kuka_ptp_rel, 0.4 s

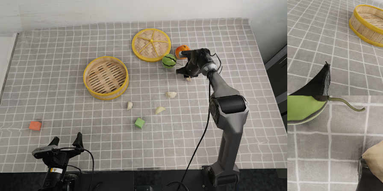R joints 6 127 -101 0 61 4, 471 -255 28, 12 1 -99, 3 -100 0, 17. L joints 1 0 0 -5 27 -10, 171 292 114, 92 -3 -40, 8 -97 24, 100. Camera 28 -15 872, 38 -1 -92, -5 -100 -1

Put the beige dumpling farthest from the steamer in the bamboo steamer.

R: PTP_REL {A1 2.29, A2 -4.93, A3 0.02, A4 0.21, A5 -0.16, A6 -0.06}
R: GRIP(10.8)
